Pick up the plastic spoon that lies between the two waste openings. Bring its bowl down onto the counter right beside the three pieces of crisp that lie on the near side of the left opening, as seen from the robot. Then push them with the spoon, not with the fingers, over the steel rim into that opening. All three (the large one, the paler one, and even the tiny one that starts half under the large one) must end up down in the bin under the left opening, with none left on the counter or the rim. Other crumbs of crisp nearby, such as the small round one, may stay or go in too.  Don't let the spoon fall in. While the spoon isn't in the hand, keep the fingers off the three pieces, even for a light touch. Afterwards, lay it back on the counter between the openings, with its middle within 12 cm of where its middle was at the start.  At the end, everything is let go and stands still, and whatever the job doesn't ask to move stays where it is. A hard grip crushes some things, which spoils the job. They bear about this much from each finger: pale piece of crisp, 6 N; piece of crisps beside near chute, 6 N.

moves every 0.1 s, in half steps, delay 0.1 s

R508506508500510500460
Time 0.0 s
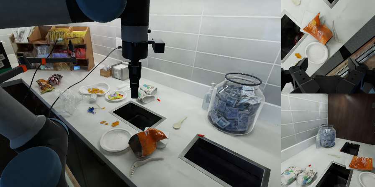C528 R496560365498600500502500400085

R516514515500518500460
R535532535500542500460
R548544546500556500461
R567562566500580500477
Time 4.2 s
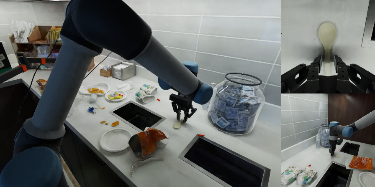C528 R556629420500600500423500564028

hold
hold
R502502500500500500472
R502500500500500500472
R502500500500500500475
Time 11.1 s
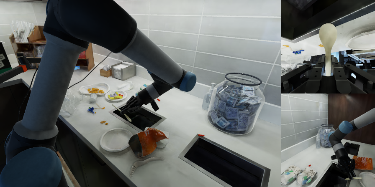C528 R477613416417554483520500402011

R397468471502458491490
R376484464504450491490
R361498459506446490490
R363498461506446492490
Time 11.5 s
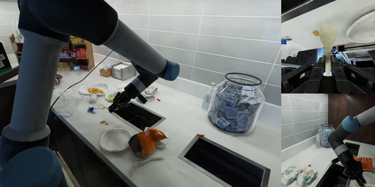C528 R457608410429559461548500412011

R381506465504454493490
R398512469505460495490
R438526480503476495490
R464534488501486498490
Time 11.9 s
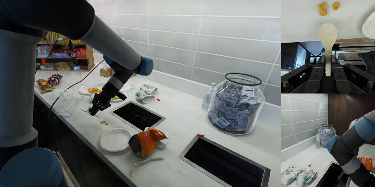C528 R440609405442562448567500426011

R491526496
R495514495
R497502497
R497502497
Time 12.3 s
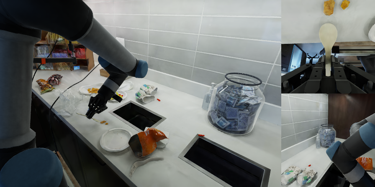C528 R437613405444563446570500428011

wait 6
R502502501495500505490
R505504503488500511490
R508508506484500518490
R510510508482500519490
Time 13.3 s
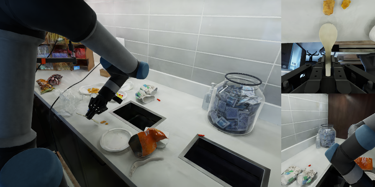C528 R437614404441556442570499428011

R513512511489500513490
R513512511494500508490
R516506515
R519504518
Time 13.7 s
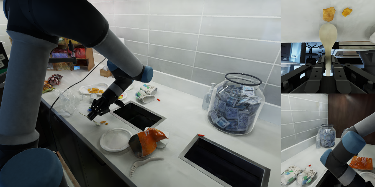C528 R439616406438549439570500429011

R526500525
R529502526
R532500529
R532502529
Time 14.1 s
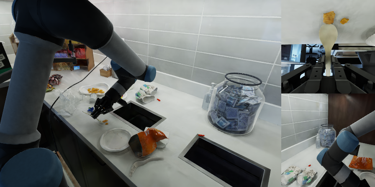C528 R443616410438549439570500429011

R532500529
R531500528
R531500528
R532500529
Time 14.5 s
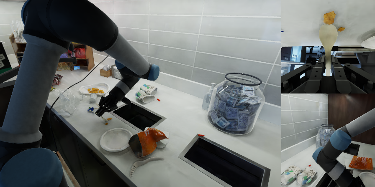C528 R448616415438549439570500429011

R532500529
R532500529
R533502527
R533502527
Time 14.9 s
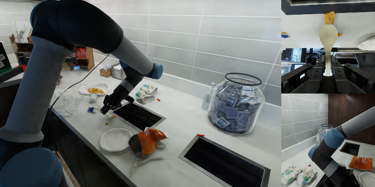C528 R452616419438549439570500429011

R531500528
R532500529
R532500529
R531502528
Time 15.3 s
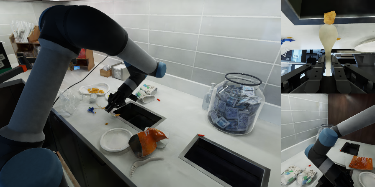C528 R457616424438549439570500429011

R534482523
R538464520501502498490
R565456489505500495490
R589464460510500489490
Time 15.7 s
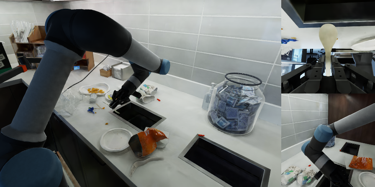C528 R464612427438550440570500428011

R614472434512498489490
R617476431513498487490
R611480432512498489490
R602482435512498489490
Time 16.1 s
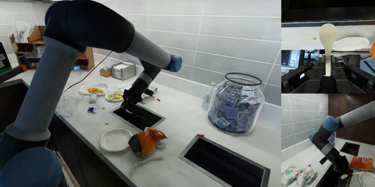C528 R484607415443559443571500430011

R582484448510500491490
R566488458508500492490
R536492479505500495490
R516496490
